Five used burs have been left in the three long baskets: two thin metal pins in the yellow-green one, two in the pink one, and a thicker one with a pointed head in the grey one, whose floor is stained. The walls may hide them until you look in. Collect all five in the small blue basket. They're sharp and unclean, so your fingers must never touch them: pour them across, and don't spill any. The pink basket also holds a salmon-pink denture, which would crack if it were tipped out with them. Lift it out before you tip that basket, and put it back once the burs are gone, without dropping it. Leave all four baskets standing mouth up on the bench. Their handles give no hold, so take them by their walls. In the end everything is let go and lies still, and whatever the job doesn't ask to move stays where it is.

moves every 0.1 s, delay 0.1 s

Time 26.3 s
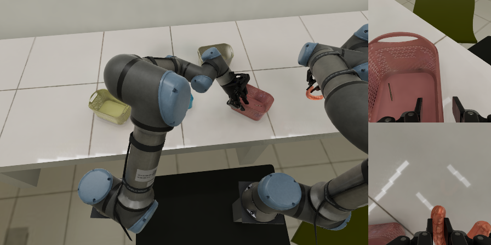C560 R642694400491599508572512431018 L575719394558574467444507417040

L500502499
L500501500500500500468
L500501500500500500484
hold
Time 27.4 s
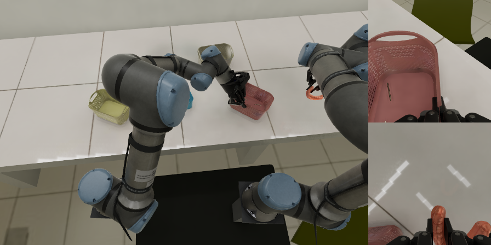C560 R642694400491599508572512431017 L573714394557575466443506418004

L438431513499508516497
L425430515499510521497
L414433517499511526497
L406436518499512530497
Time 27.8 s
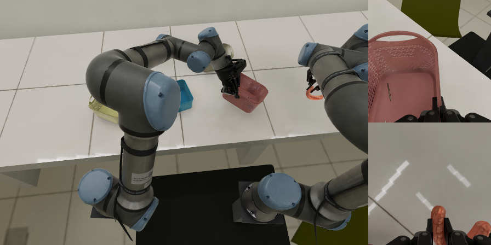C560 R642694400491599508572512431017 L561701397546580462439498421004

L401441518500513534497
L397445519501514537497
L395449520502514539497
L394453520503514541497
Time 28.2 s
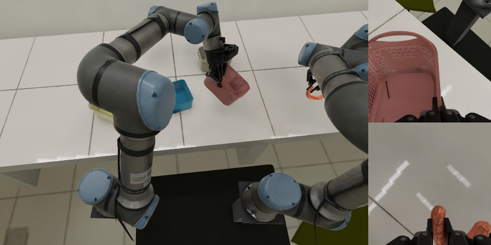C560 R642694400491599508572512431017 L538687402519589459434481428004

L397458521504514542497
L399463521505513542497
L403468521507513542497
L406471520508512542497
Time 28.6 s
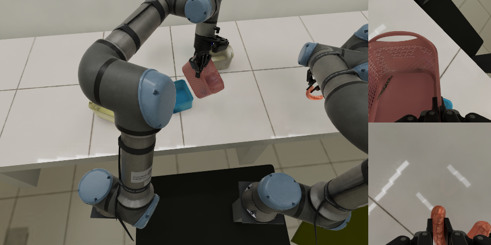C560 R642694400491599508572512431017 L513678407483591462436461434004

L409476520509512541497
L412480520510512541497
L419489519510511538497
L426496517510510535497
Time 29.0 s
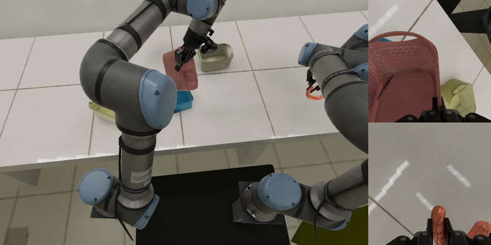C560 R642694400491599508572512431017 L488672413446580474447443437003

L445502513508508527497
L461508509506506519497
L476507506504504512497
L487505503503502506497
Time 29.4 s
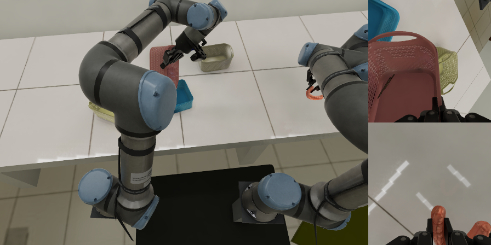C560 R642694400491599508572512431017 L476673416429568482456437436003

L493502501502501503497
L497500500
L498499500
L499498500
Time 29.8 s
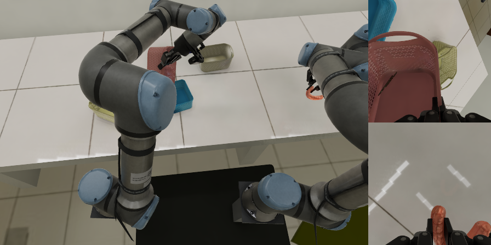C560 R642694400491599508572512431017 L474674417427566484457437436003

L500498500
hold
hold
hold
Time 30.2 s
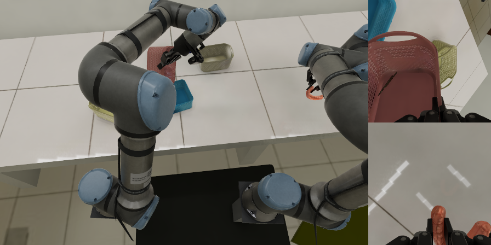C560 R642694400491599508572512431017 L474674417427566484457437435003

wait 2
L503501499500500503497
L506502498501500505497
L513505496503500512497
L520509494505500517497
L526512492507500522497
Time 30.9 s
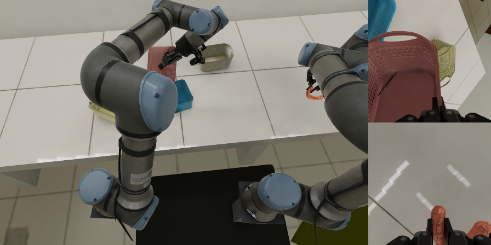C560 R642694400491599508572512431017 L476674416423562485461436434003

L530514491509500525497
L530515490509500525497
L529514491508501525497
L526513492507501522497
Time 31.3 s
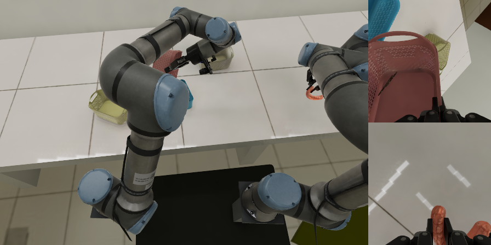C560 R642694400491599508572512431017 L483677413412546489475434429003

L524511493506501520497
L522510494506500518497
L520510494506500517497
L519510494505500516497
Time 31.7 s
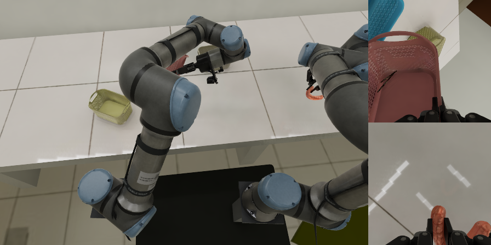C560 R642694400491599508572512431017 L488679411406532491485435425003

L519510494505500516497
L518509494505500516497
L518508494505500516497
L518507494505500516497
